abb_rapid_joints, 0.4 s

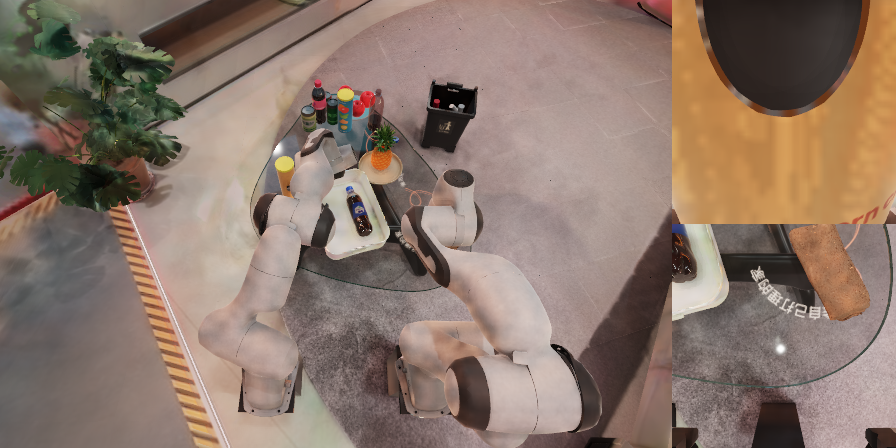R joints -1 -38 1 -160 -1 121 45, 321 -256 299, -3 -2 -100, -1 -100 2, 78. L joints -21 59 7 -72 51 94 -88, 678 224 105, -9 89 -44, 100 9 -1, 77. Camera -172 32 1251, 49 0 -87, 1 -100 0
T_ROB_R: MoveAbsJ [-0.6,-37.8,0.8,-160.1,-1.1,120.5,45.5], vmax, fine, tool0;
T_ROB_R: g_MoveTo 78.0;
T_ROB_L: MoveAbsJ [-21.5,58.8,7.4,-72.2,50.6,94.4,-87.8], vmax, fine, tool0;
T_ROB_L: g_MoveTo 76.7;

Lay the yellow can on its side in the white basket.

T_ROB_L: MoveAbsJ [-21.1,57.2,7.2,-74.0,50.5,96.0,-88.0], vmax, fine, tool0;
T_ROB_L: g_MoveTo 77.8;
